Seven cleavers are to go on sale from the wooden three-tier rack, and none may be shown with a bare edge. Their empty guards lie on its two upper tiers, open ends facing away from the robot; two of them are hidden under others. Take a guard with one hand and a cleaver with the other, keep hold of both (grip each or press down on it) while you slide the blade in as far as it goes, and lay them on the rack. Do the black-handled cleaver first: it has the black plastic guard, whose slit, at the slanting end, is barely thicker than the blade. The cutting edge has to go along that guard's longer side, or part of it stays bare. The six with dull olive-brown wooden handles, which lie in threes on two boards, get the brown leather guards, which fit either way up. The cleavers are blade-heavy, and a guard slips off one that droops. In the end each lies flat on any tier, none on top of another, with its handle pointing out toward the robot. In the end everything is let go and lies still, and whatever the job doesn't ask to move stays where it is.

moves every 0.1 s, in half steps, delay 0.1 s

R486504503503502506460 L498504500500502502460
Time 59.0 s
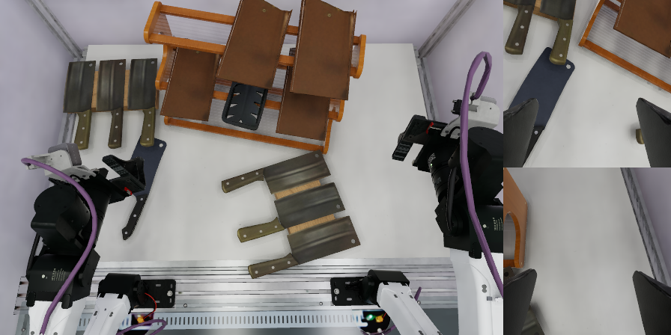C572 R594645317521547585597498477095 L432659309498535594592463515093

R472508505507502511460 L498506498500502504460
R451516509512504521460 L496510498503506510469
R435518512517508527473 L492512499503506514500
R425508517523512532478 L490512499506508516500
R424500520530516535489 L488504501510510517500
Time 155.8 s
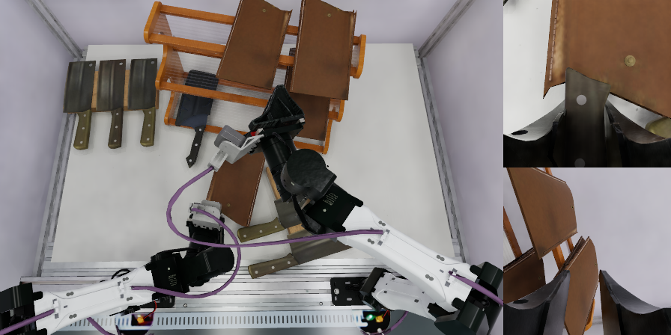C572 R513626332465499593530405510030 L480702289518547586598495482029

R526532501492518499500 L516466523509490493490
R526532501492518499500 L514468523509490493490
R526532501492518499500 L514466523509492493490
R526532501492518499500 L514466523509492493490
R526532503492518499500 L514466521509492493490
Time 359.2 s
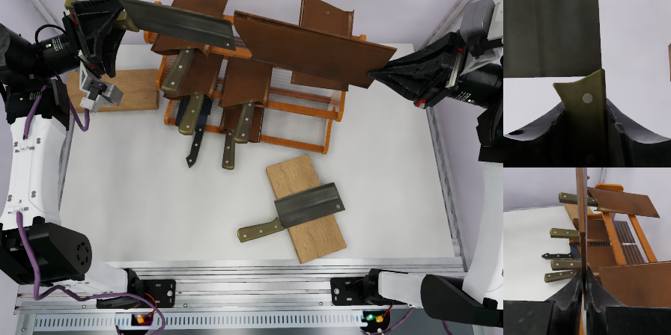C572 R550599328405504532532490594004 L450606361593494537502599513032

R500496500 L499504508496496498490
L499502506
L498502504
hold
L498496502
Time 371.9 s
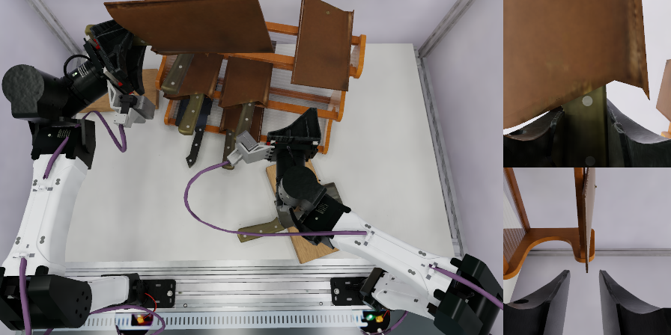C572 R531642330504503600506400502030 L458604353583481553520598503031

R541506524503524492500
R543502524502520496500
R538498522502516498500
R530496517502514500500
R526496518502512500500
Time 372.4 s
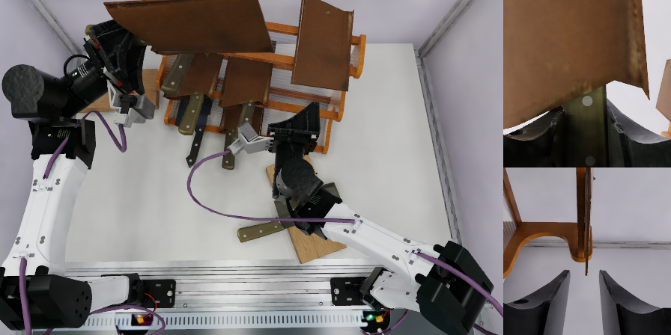C572 R534643334511500599501400500030 L458604353582481553520598503031

R522496518502510500500
R522498520500510498500
R522498516500510498500
R521500512500508498500
R519502506500508498500
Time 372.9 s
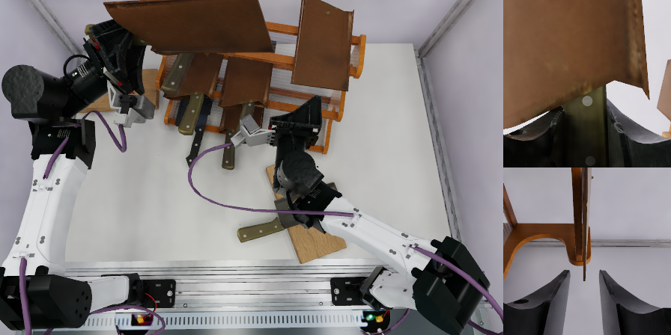C572 R534642337512500599502400499030 L458604353582481553520598504031

R518504504500508498500
R520504502498508498500
R520504502498508498500
R520504502500510498500
R522504502500510498500
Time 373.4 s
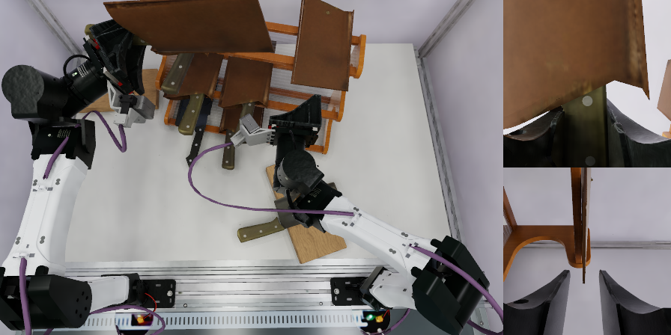C572 R534642337511499599502400499030 L458604353582481553520598504031

R522504502500510498500
R522504502498510498500
R522504502498510498500
R522504500498510498500
R522504502498510498500
R522504502498510498500
R522504502498510498500
R522504502498510498500
R522504500498510498500
R520504500498510498500
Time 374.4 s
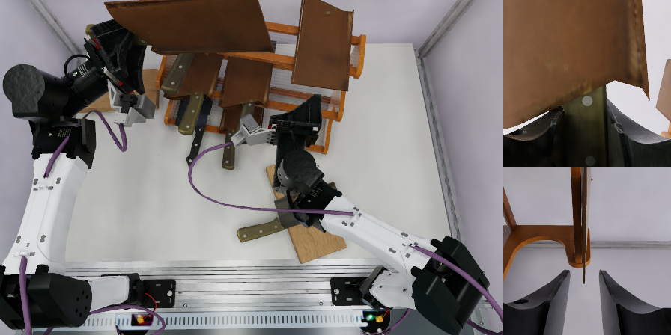C572 R534642338512499599501400499030 L458604353582481553520598503031

R516502498500508498500
R512502497500506498500
R512502497500506498500
R516502523500508498500
R521500548500508498500
R524500564500510498500
R521502566498506498500
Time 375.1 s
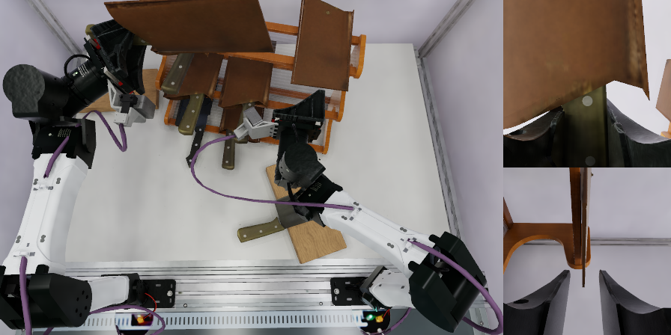C572 R538642344517499599501400499030 L458604353582481553520598503031

R511504551
R504504540
R503504526498500500494
R502506518498500500494
R501506510498500500471
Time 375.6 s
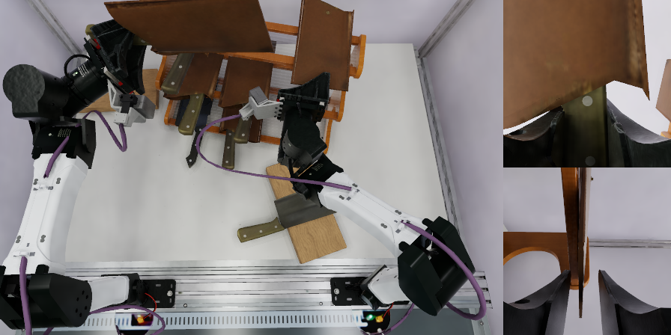C572 R540642351518500598500400500027 L458604353582481553520598503031

R501508506498500500475
R502506504498502502484
R502506502500502502495
R502506502500502502495
R502506502500502500495
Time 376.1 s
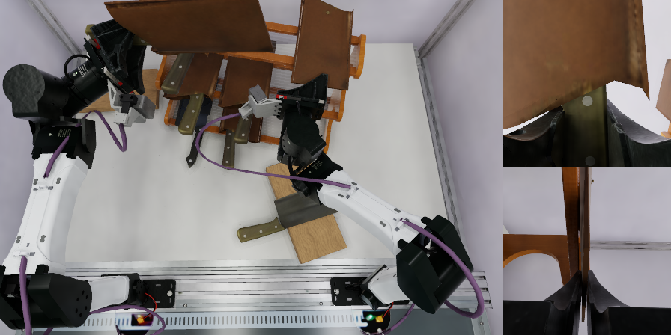C572 R539642352518500598500400500006 L458604353582481553520598503031

R504506502
R504506502
R504496500
R502488500502502500495
R501472490504502500495
R498458482506500499495
R496446460
R496434440506500501495
R501422428505496510495 L504496496497498492490
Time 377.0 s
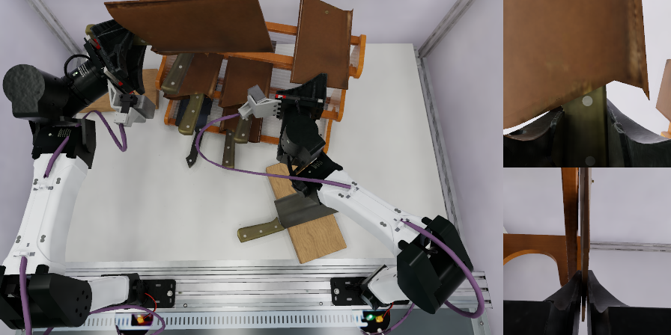C572 R538641351517501599498400501006 L458604353582481553520598503031

R513416424504496518495 L509494493492496485490
R532424437501492528495 L517494486485494473490
R539438448495490535495 L524496480480492464490
R540448458492484539495 L531494469478490458490
R537454466488478543495 L530484461479488454490
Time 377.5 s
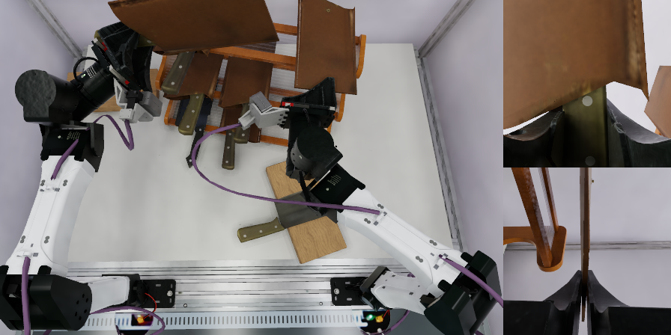C572 R539629341510502600508400501006 L461606354579478557530595495031

R539458472487474548495 L528474455483486451490
R544462476485472550495 L526472453483486449490
R544464478483470550495 L524478455481486450490
R540464476481468550495 L524482455479486452490
R538464476481466550495 L522490456475484454490
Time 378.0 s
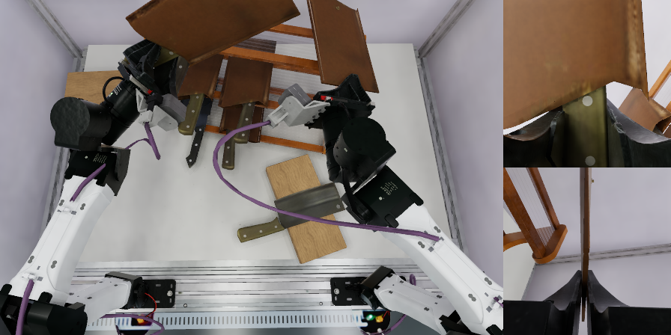C572 R549620337495510599533406511006 L470607348569469565554582481031

R536466474481466552495 L524494455472484457490
R535468472479466552495 L524504455466484461490
R531466471479464552495 L524512457462486464490
R527464469479464552495 L522524460459486468490
R523464466481462552495 L522532462457486470490
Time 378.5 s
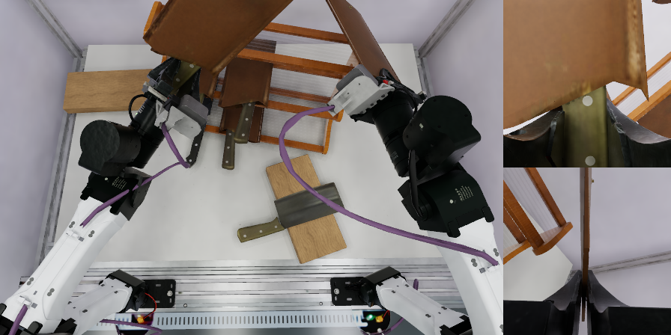C572 R562613336476519595557424530006 L480609340556471578574560469031

R520464462481462552495 L524536461455486472490
R516462462481460552495 L526532459455486472490
R512462463481460552495 L526524457455486472490
R507466469481458552495 L524510453457486472490
R505478471477458550495 L520498456461486470490
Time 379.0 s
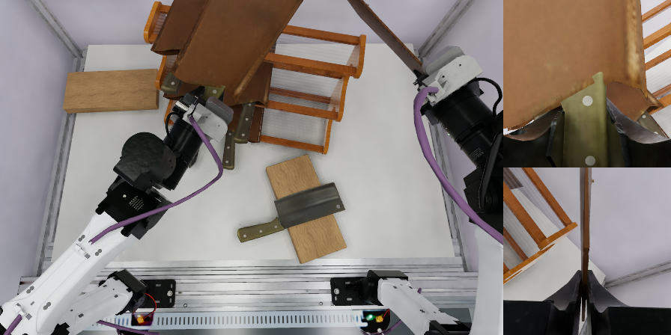C572 R574605332458518589572447545006 L487624333546496589583539459031

R505482471475458551495 L518498460463484469490
R505480469477458550495 L519512464459484472490
R501478468478460546495 L519524468459486476490
R491484471483466536495 L518522478468490483490
R487486473485470530495 L516522480473492487490
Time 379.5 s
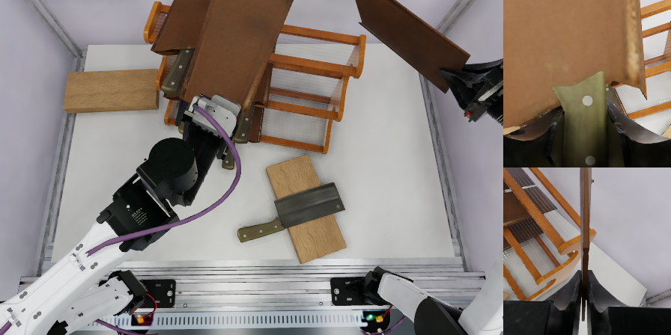C572 R581602330441514580575472560006 L490629327537513592590518461031

R488490475486474525495 L514514483477494488490
R494492478488478523495 L516504482481494486490
R500494482490484519495 L517494484486496485490
R499498486491486515495 L515486488493498487490
R497496488493488513495 L513486491495498490490
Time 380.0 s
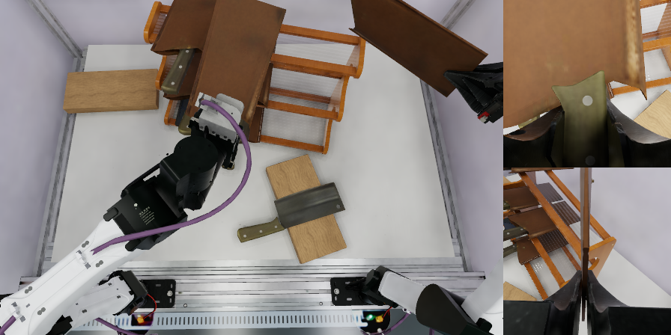C572 R582600328431510572571486569006 L491637323532528590593508465031

R499494490493488513495 L513484493497498490490
R503496490493490513495 L513484493497498492490
R505496491493490513495 L515486492495498492490
R503498494495492511495 L514484495497500492490
R499496494497494506495 L512480497501500492490
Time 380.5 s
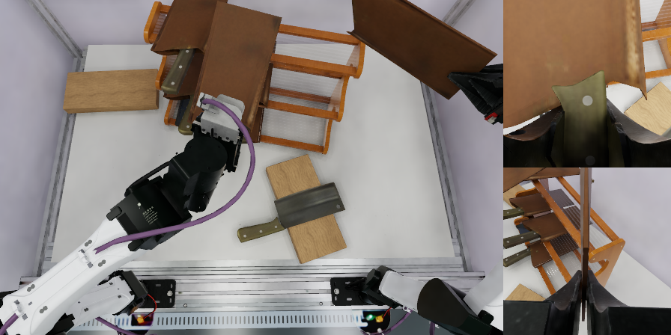C572 R583599327427507568568494573006 L492639321530535589594503467031

R498496496498494504495 L508476499505502493490
R498498496 L508472501508502495490
L508472501508504495490
L508470501508504495490
L510470501508504495490
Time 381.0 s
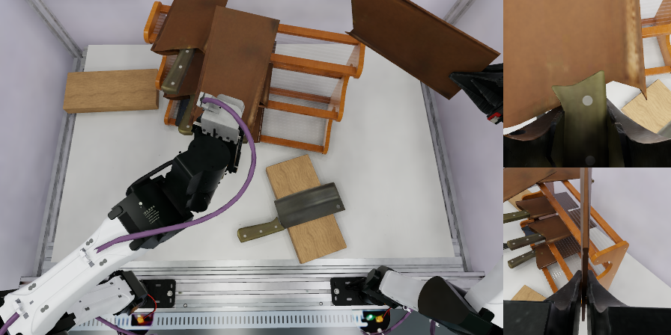C572 R583598326426506567566495575006 L492640321529537588595501468031

L510470501510504495490
R502504500 L510468503510504495490
R500504502 L510468503510504495490
R500504502 L510468503510504495490
L510468503510504495490
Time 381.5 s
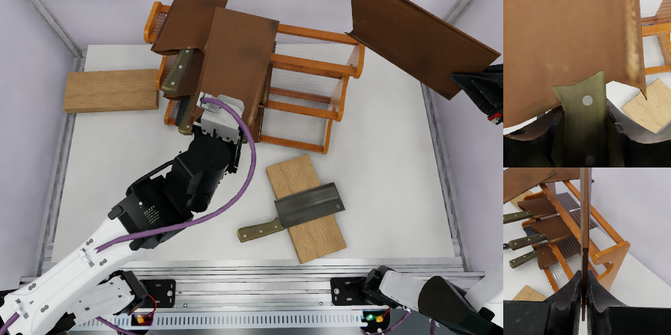C572 R583598326425506566566495575006 L492641321529537588595501468031

L510468503510504495490
L510468503510504495490
L510472503510504495490
L506478503508502497490
L504484504506502499490
L504488502
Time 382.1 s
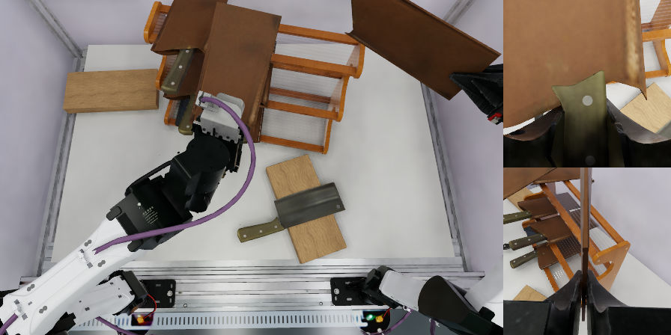C572 R583598326425506566566496575006 L493638321530535589595500468031

L502488502
L502490502
L502490504
L502490504
L502490504
L502490504
L502490504
L502490504
L502492502
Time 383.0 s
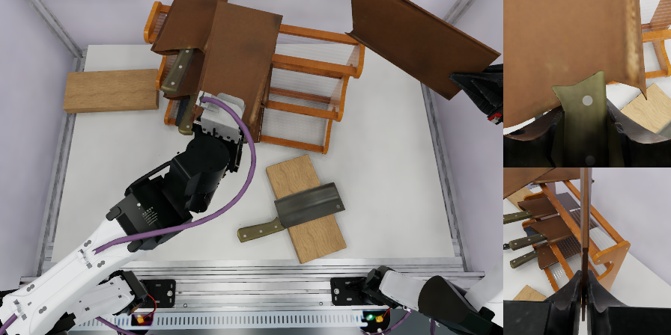C572 R583599326425506566566496575006 L493638321531534589594501467031

L502494502
hold
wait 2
L503500508490500501490
L504500516480500504490
L504504520473500507490
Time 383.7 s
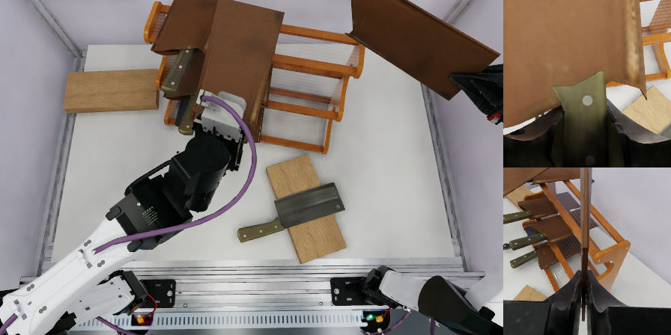C572 R583599326425506566566496575006 L495634322531533589594501467031

L502520518463502510490
L497538526465502511490
L502546536471502511490
L506548546477504508490
L511540549480504506490
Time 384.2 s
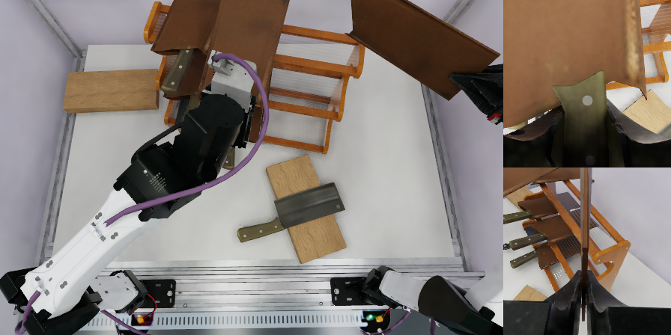C572 R583599326425506566566496575006 L497633331529543586595501468031

L516528563484504504490
L517518571486504503490
L514514559488504503490
L512518559488506503490
L512524559488506505490
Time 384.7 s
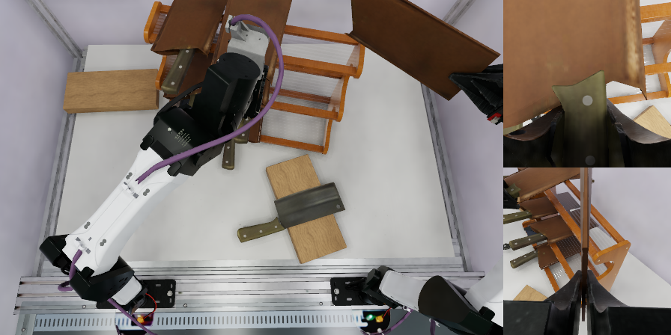C572 R583599326425506566566496575006 L502634344528545585595499469031

L506522542488506505490
L504530540490504503490
L501540530488506503490
L501544526488506503490
L501546526488504503490
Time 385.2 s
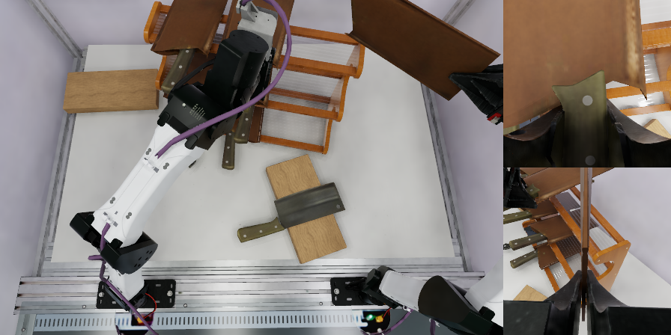C572 R583599326425506566566496575006 L505637354528547584595500468031

L497554514484504504490
L497552506482504504490
L494538499484504504490
L492534497486504501490
L489532495486502501490
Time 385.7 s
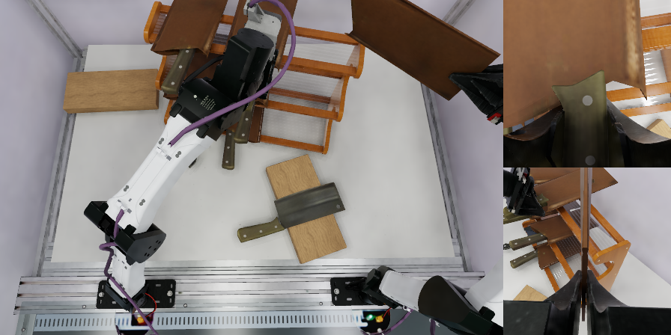C572 R583599326425506566566496575006 L506645357528552581594501467031

L487532495488502501490
L487532495488502501490
L485538491486502503490
L483540486484502506490
L480544484482502506490
L480542482482502506490
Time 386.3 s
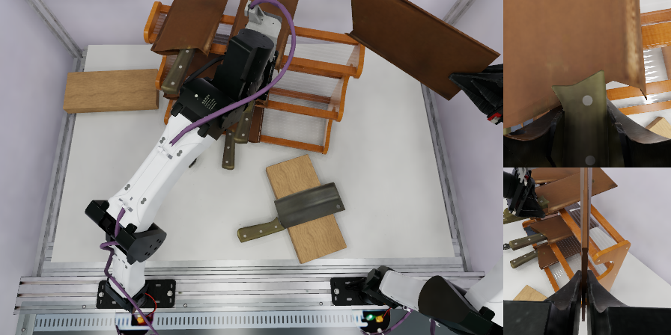C572 R583599326425506566566496575006 L506646357528553580594501467031

L480536482484502506490
L480534482484500506490
L480530484486500505490
L480528484486500503490
L483526486488500503490
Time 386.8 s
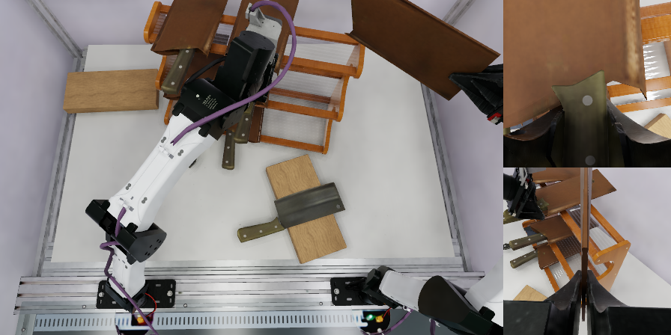C572 R583599326425506566566496575006 L506647357527555579594501467031

L483526486488500503490
L483526486488500503490
L483524486488500503490
L483524486488500503490
L483518486490500503490
L485510487492500501490
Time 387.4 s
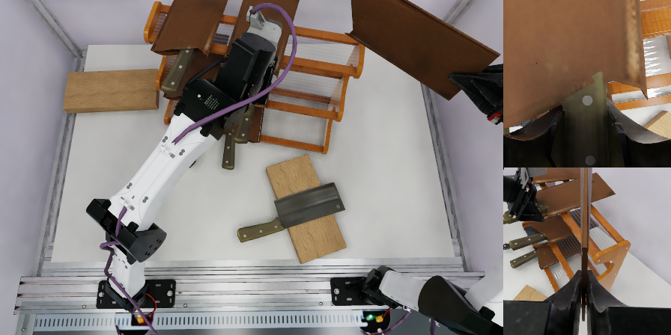C572 R583599326425506566566496575005 L506649356526557578594502467031

L485510487492500501490
L485510487492500501490
L485510487492500501490
L485510487492500501490
L485508487492500501490
L485506489494500501490
L487506489494500501490
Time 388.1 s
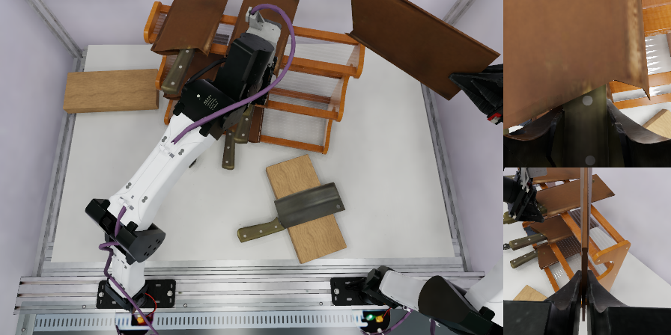C572 R583599326425506566566496575005 L505650356527558577594502466031

L487506489
L489504491
L491504493
L491504493
L491504493
L491504493
L491504493
L491504493
L491504493
L491504493
L491504493
L491504493
L491504493
L491504495
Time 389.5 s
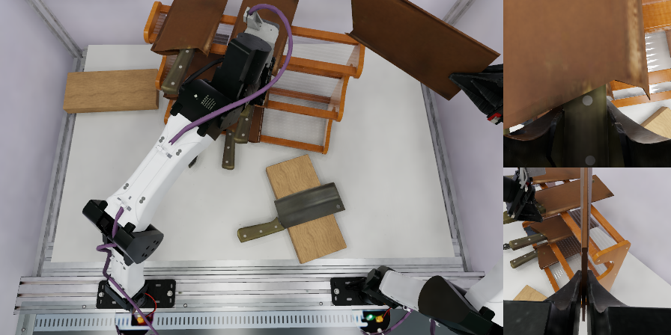C572 R583599326425506566566496575005 L505650356527558577594501466031

L493504495
L496504496
L496504496
L496504496
L496504496
L498502498498500502522
L498500498500500500522
L499500494500500502521
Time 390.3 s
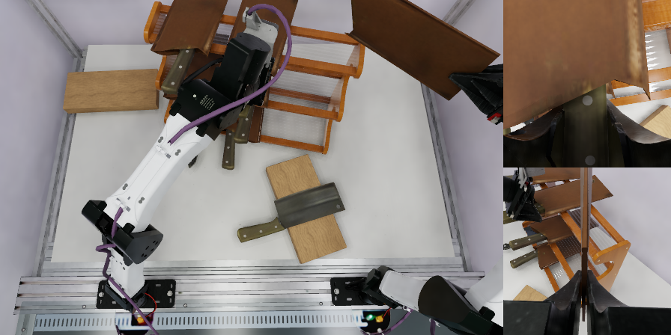C572 R583599326425506566566496575005 L504650355528558576594501466049

L499504494
L498508482496500504500
L497508470495500507500
L491502447493500507500
L487494427491500507500
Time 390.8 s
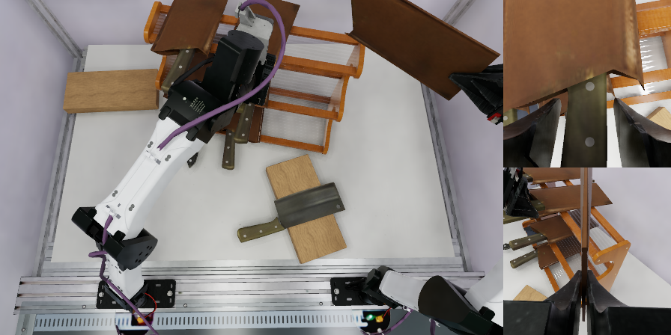C572 R583599326425506566566496575005 L502643353528554579594500467051

L487500429491500507500
L490504421489502509500
L492518416487502509500
L490530415485502514500
L487532409485502514500
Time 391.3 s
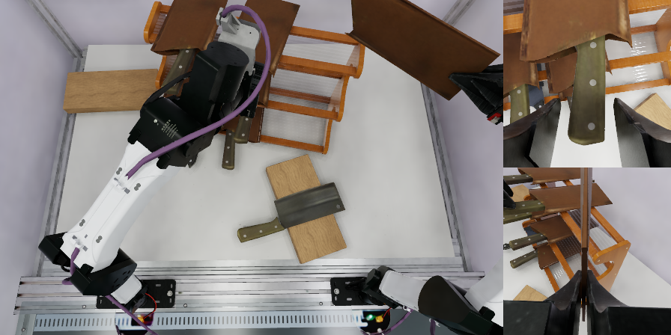C572 R583599326425506566566496575005 L497634339529552580594499467051

L485526409487500511500
L483526413487500511500
L493538412487506511508
L501552409489512511508
L509564433487510513506
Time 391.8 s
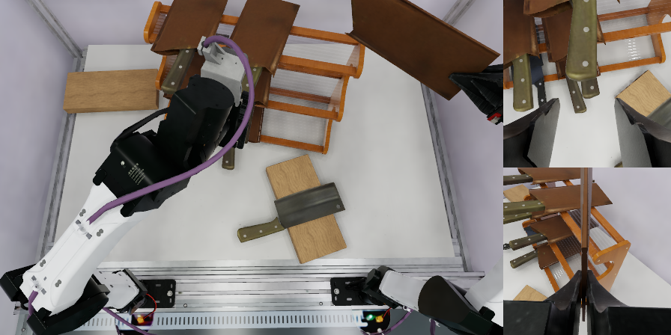C572 R583599326425506566566496575005 L492630322532552579593498464058

L524572439491518511500
L537574446497524506500
L536578458495522509500
L548578455499530506500
L560570458504536502500
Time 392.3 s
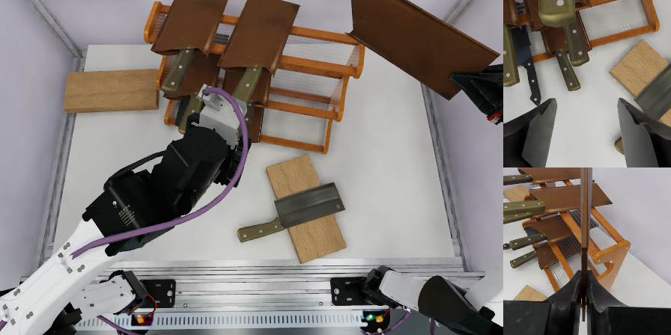C572 R583599326425506566566496575005 L492637310539553576590498455059

L560576460502536504500
L566584455502540504500
L571580461506542501500
L569586461506542501500
L570592459506544501500
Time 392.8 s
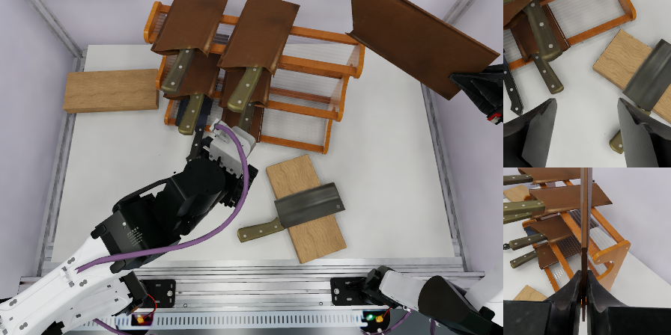C572 R583599326425506566566496575005 L498647303551549570581499441059

L573588461506546499500
L573588461506544499500
L572592457508546499500
L572594455508548499500
L568592455508548499500
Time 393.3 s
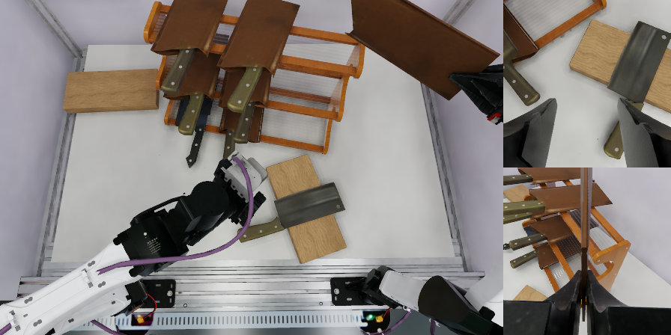C572 R583599326425506566566496575005 L505661297566545560568500426059

L566592455508548499500
L566592453510548499500
L562592454508544499500
L560602454506544503500
L558610454504544504500
